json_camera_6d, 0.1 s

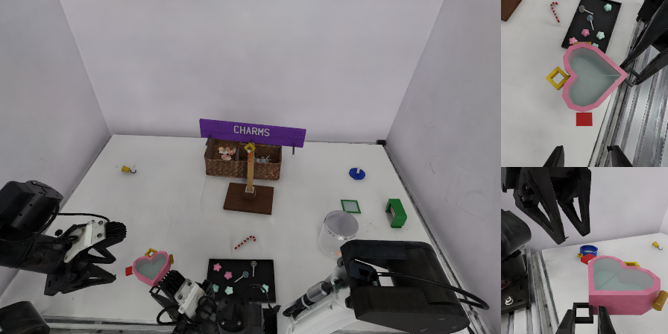R -173 244 546, -90 -27 34, 44 -62 65, 16. L -271 192 540, 56 45 70, 33 66 -68, 36. Camera 691, 2 -74 -67
{"right": {"position": [-0.173, 0.244, 0.546], "rotation": [-0.035, -0.734, -0.678, 0.436, -0.622, 0.650], "gripper": 0.016}, "left": {"position": [-0.271, 0.192, 0.540], "rotation": [0.764, -0.606, -0.220, 0.325, 0.657, -0.680], "gripper": 0.036}}

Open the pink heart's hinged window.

{"right": {"position": [-0.173, 0.244, 0.546], "rotation": [-0.035, -0.734, -0.678, 0.436, -0.622, 0.650], "gripper": 0.004}, "left": {"position": [-0.265, 0.195, 0.549], "rotation": [0.758, -0.617, -0.211, 0.331, 0.643, -0.690], "gripper": 0.036}}
